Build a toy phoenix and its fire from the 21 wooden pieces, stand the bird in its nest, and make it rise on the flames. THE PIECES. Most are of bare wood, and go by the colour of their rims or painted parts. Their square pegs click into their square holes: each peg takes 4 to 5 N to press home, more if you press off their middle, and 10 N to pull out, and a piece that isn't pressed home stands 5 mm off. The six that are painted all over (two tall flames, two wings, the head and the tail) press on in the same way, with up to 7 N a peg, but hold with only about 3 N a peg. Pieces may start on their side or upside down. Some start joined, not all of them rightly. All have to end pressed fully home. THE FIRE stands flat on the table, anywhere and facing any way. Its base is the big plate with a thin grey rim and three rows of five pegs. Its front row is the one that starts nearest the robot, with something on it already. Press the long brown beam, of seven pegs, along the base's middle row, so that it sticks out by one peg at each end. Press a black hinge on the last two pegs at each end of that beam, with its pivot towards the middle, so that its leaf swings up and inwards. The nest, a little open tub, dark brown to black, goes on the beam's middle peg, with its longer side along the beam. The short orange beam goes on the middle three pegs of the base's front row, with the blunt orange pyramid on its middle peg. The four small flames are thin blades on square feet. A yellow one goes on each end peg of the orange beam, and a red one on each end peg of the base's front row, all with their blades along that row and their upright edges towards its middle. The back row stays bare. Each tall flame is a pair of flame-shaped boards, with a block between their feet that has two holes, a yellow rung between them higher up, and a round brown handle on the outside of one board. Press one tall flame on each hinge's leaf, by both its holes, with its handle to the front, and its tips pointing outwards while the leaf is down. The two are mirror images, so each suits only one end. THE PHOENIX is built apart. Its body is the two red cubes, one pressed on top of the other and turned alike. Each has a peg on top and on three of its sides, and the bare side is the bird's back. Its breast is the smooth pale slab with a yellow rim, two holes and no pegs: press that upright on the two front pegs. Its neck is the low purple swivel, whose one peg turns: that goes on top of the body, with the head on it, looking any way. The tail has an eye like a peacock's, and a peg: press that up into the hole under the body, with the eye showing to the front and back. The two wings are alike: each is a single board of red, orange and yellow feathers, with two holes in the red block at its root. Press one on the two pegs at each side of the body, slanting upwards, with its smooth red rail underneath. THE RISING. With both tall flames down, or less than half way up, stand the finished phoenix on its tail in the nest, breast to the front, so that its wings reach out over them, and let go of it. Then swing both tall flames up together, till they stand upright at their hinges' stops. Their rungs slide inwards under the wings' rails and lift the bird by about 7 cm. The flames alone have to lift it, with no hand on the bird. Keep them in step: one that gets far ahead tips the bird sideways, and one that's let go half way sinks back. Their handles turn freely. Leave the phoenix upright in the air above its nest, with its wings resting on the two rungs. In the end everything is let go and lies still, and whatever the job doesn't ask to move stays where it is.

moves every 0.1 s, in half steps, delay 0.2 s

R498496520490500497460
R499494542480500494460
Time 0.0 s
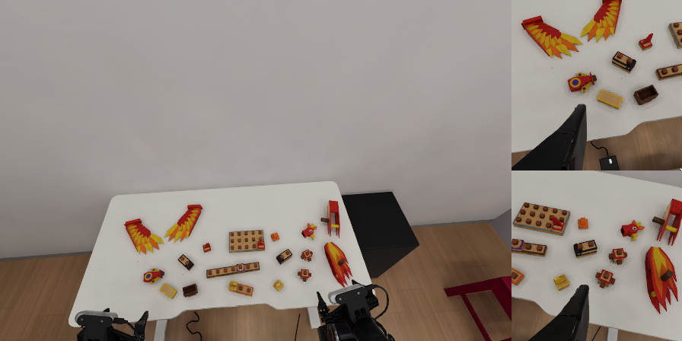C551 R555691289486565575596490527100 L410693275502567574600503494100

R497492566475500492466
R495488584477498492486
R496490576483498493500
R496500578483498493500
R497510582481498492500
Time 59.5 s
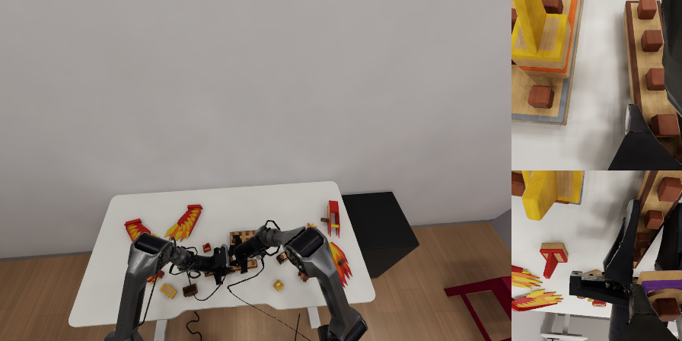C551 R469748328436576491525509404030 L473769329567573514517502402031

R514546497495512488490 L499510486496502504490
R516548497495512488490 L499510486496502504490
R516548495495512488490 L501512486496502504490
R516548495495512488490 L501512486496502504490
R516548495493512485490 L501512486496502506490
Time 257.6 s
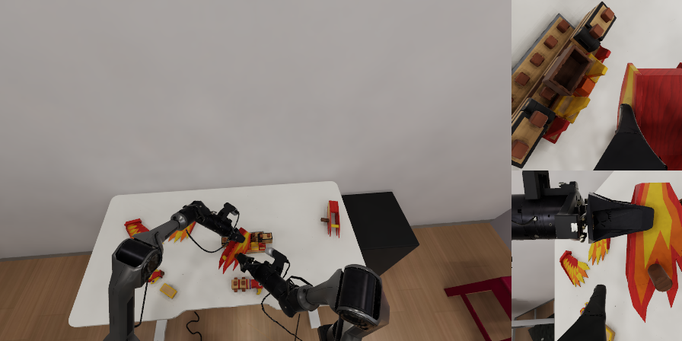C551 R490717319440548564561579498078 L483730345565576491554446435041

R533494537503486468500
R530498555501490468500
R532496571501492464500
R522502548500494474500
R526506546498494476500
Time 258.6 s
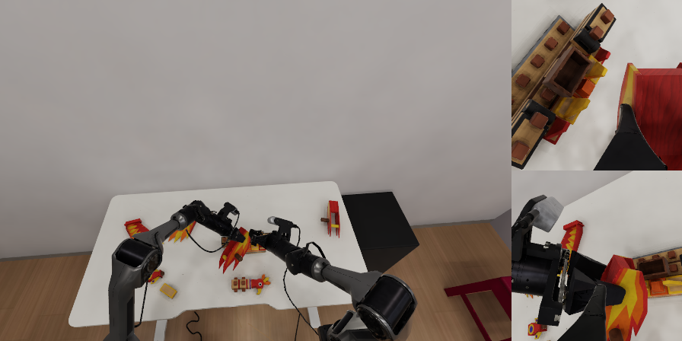C551 R502709342454564562584553507078 L483729345565576491554447435041

R555518565492500475500
R541518545494498479500
R543520542492498479500 L496502498504508504490
R552520546490500479500 L494504496507516509490
R564520557490502475500 L491506493511522515490
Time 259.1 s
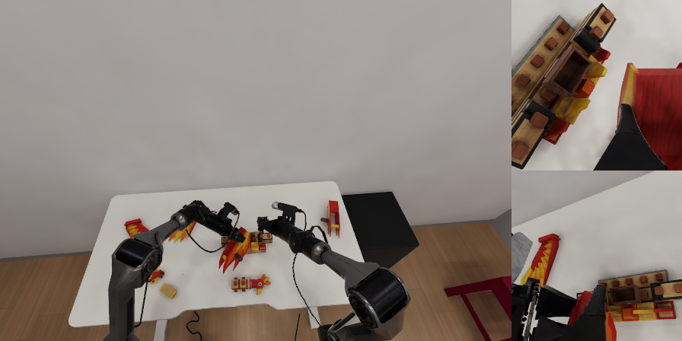C551 R510709353462569561590544505078 L483729345565576491553447434041

R549520540491502481500 L491510493509518513490
R551522536489502483500 L489512493509518515490
R559524541487502483500 L486512495509518515490
R572524550487504481500 L486512497511522517490
R553522534489502485500 L488512497509516513490
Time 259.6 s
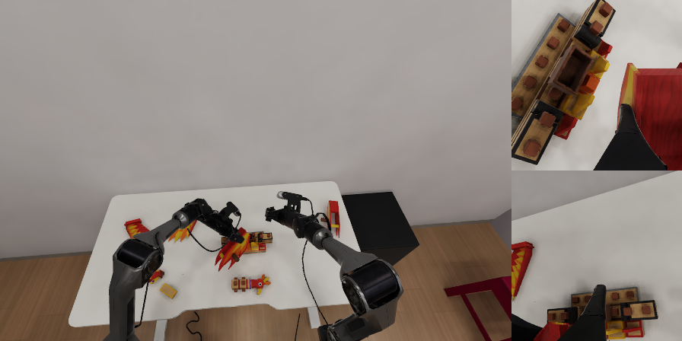C551 R520710364471575560594533504078 L482729344558581489548455425041

R556524531487504487500 L486514499509516515490
R564526533485502485500 L484514499509518517490
R577528540485504481500 L482514501511522519490
R560526527487502485500 L486514499507516515490
R562528525487502487500 L484516501509516517490
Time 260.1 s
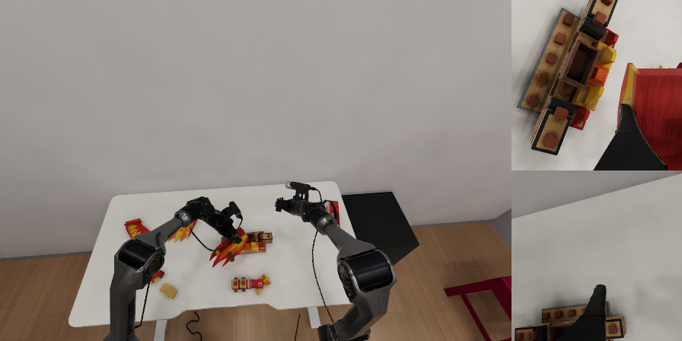C551 R532711373480580557597525499078 L479729345549587489542465416041

R570532526485502487500 L482518503509516519490
R582532533485504485500 L480518504510520521490
R561528521487504489500 L484516503507514515490
R563530517487502489500 L482516505507514517490
R571534518485502489500 L479516508509516519490
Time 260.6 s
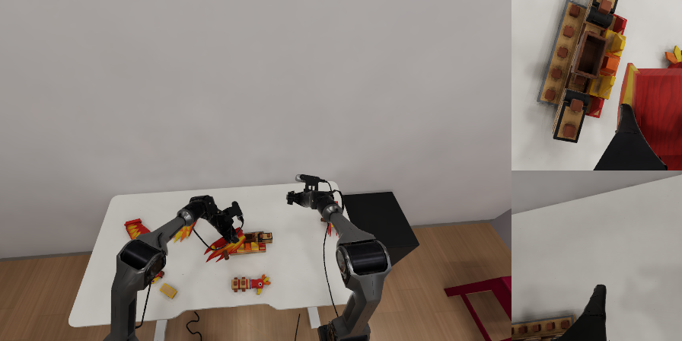C551 R544714380487584553598517496078 L477730345539592490535475410041

R584538523483504487500 L477514512512520521490
R565532513485504491500 L483514509509514517490
R565536509485504491500 L481516509509514517490
R571540510483504491500 L479516512508514521490
R585544515483504491500 L477516514510518523490
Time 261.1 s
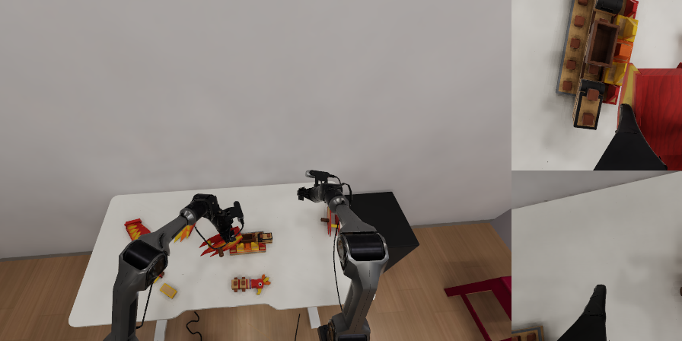C551 R556717385493587549599511493078 L474730347529595493528484405041

R566538507485504493500 L481514513509514519490
R566540503485502493500 L479516512509514519490
R570546504483504493500 L477516516508514521490
R582552505481504492500 L474518520510516525490
R564544499484504495500 L481516517509512519490
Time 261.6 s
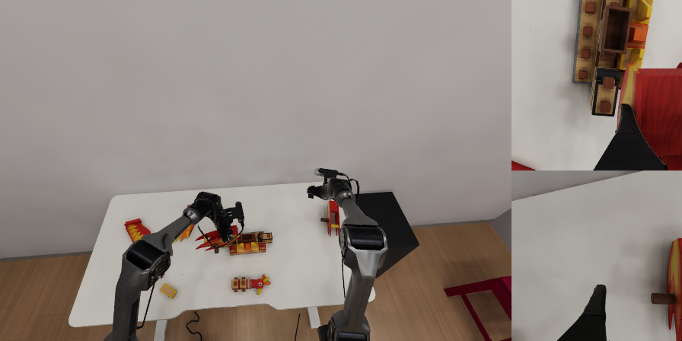C551 R569723390498590543599506490078 L470730350517598497520494402041

R560550497482504495500 L481528515505512518490
R562558497482504495500 L481540515503510518490
R572566500480504494500 L479548516502512522490
R557554492482504497500 L483538513501510518490
R545556492484502499500 L489536507501506512490
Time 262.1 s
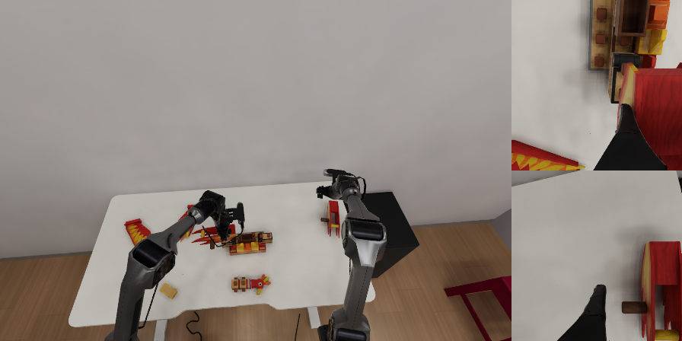C551 R581731393503593536599502487078 L467734353506600500513499401041

R535556491484502499500 L494536504502504506490
R531558492486502499500 L496536502
R527554490486502501500 L496538500
R523544488488502499500 L496534500
R519538489490500499500 L494528500
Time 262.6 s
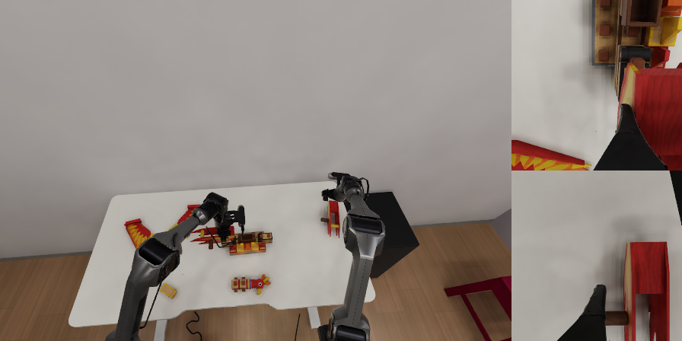C551 R587740393504595531599501486078 L466739354502600500511500401041

R513534491492502499500 L494522500
R511532491492502499500 L494520500
R511532493492502499500 L494518500
R511532493494502500500 L494518500
R511530493494502502500 L496516500
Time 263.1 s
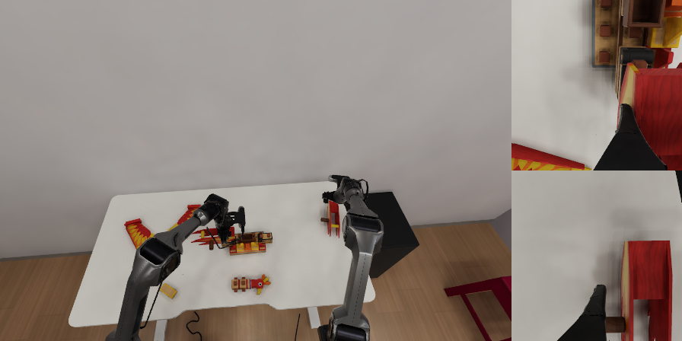C551 R588745394504596528599500487078 L466740354502600500511500401041

R511526493 L498510500
R510520495 L500504500
R511516493
R509514491
R509514491
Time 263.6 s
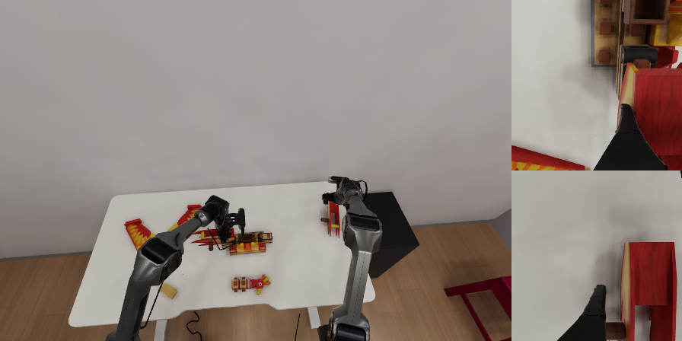C551 R589747394504596528599500487078 L466742354501600500510500400041

R509514491
R509514491
R507512491
R505508492
R500504494
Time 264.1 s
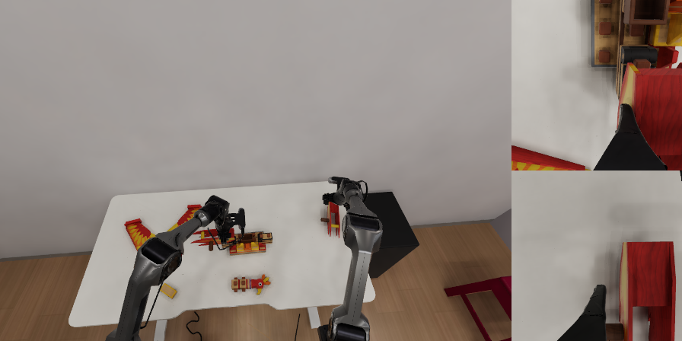C551 R590748394504596527599500486078 L466742354501600500510500400041

R498502496
R498502496
R498502496
hold
hold
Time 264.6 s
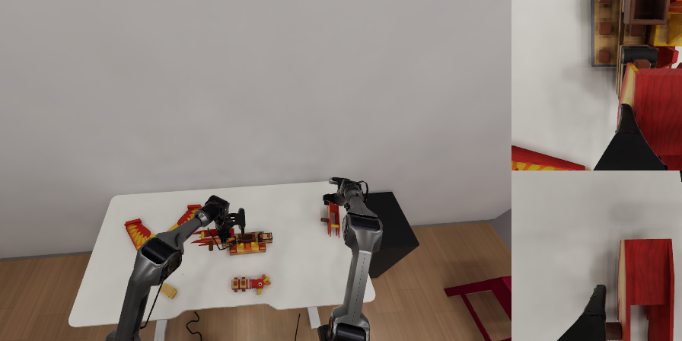C551 R590749393504596526599500486078 L466742354501600500510500400041

R500518502500500500483 L500502500
R502534506500500500483 L500506498498500502490
R502532506500500500492 L500506498
R501530512 L500502498
R502522520
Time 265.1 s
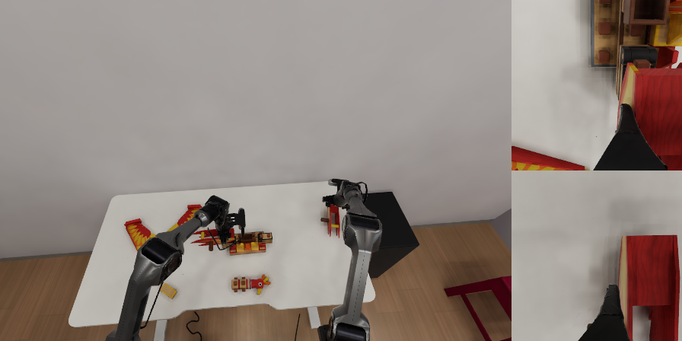C551 R590753392503597524599500486062 L466743353500600499510499400041

R504516522506500498500 L502494504
R502514520506500498500 L502494504
R501512518 L500496502
R501508518
R501502516 L500500500
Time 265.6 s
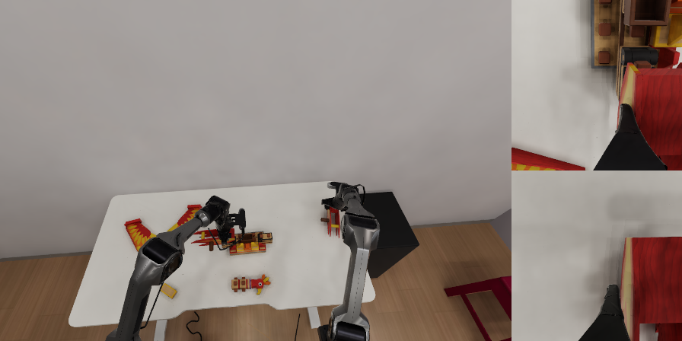C551 R590758393503597523599500486062 L466743354500600500510500400041

R499496514 L500504500
R499494514 L500510500
R499494514 L500516500
R499492514 L500518500
R499494510 L500514500
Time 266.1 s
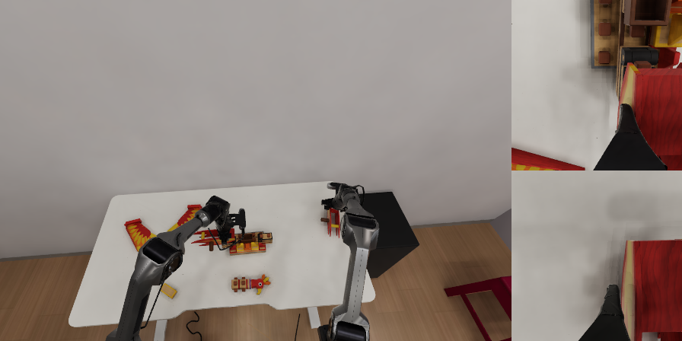C551 R590759394503597524599500486062 L466744354500600499510499400041

R498498506 L500508500
R498498504 L498508498
L498506498
L498506498
L498506500
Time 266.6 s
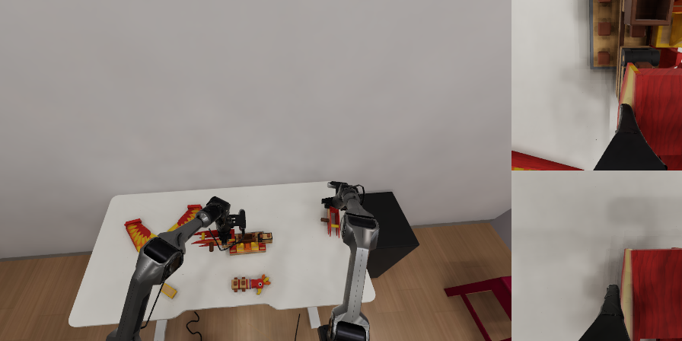C551 R591758395504597526599500486062 L466745354500600499510499400041

L498504500
hold
hold
hold
R500500498500500500460 L498512502
R498500498500500500460 L498524504500498500490
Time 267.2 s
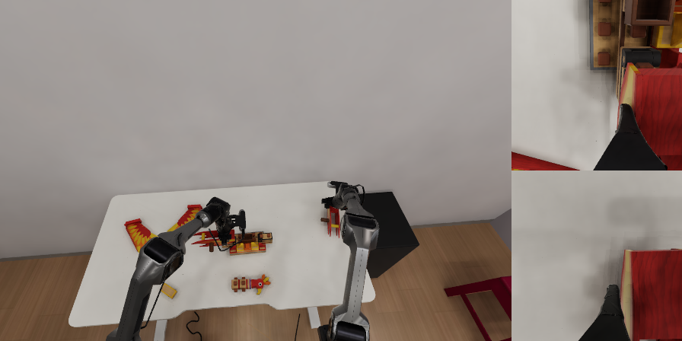C551 R591758395504597526599500486062 L466745354500600499509499400041

R498500500500500500460 L498532504
R500500500500500500460 L498530504
R500500498500500500460 L498524504
R500502498500500500460 L496518504
L496514504
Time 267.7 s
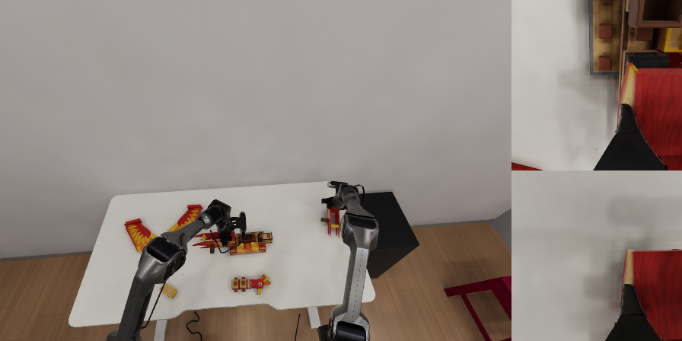C551 R591758395504597526599500486041 L466751354500600499509499400041

L496506504
L496500504
L496498504
L496498504
L496502504
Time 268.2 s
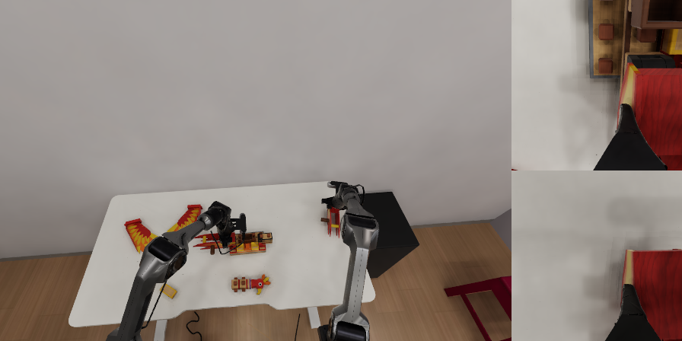C551 R591758395504596526599500486041 L466752354500600499510499400041

L496504504
L498508502
L498512502
L498510502
L498506502
L498504500
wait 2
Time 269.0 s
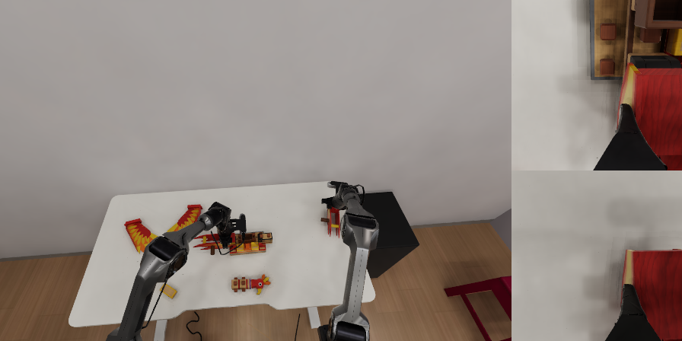C551 R591758395504596526599500486041 L466754354500600499510499400041

L493518493496498502490
L489536485494498506490
L484548475489500507490
L479560466485500509490
L475570458481500511490
L470578449479500512490
L466578447479500514490
L464586443477500516490
L464584443477500516490
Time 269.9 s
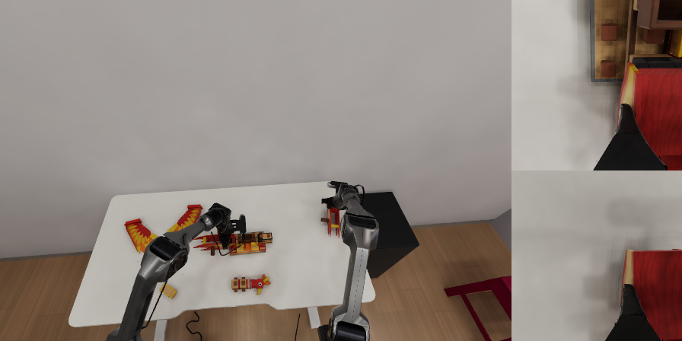C551 R591758395504596526599500486041 L466755354500600499510499401041

L464582443477500514490
L464582443477500514490
L464582443477500514490
L475562458483500511490
L486540475489500507490
L489530481492500505490
L493522487494498504490
L495514492496498502490
L500502500500498500490
L500504498
L498506498
L498506498
L498506498
L498506498
L498506498
L498506498
L498504498
L500504498
L498504498
R500478500 L498502498498500500517
R502458498 L498500496498500500517
R480440496500490498490 L498500496498500500514
R460422499504478496490 L500492500
R466436501504480496490 L502488504
R450450500502472496490 L502466504
R436458497500466498490 L502444504
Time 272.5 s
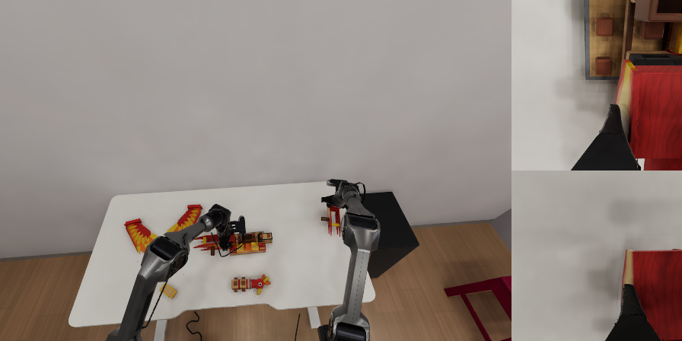C551 R587750394503596527600499493041 L465757352499600497511498401057

R448468496500472498490 L504444504
R442466495500468498490 L488428501502496498500
R434464493500464498490 L472418500504488498500
R448470494500470498490 L472430498504490498500
R446470494502470498490 L455452490504482500500
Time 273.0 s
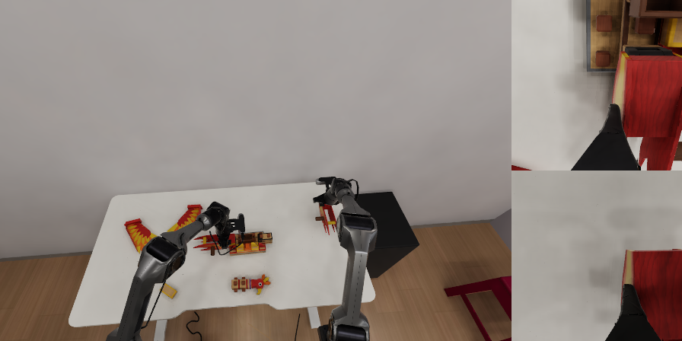C551 R576746393498597526599498514041 L464749352499600499514499401057

R443470491502468498490 L435472481502474502500
R446472492500470498490 L437480483502474502500
R447472490500468498490 L437482483504472502500
R441472487500466498490 L433484481504470504500
R447472488502468498490 L439486481504474504500
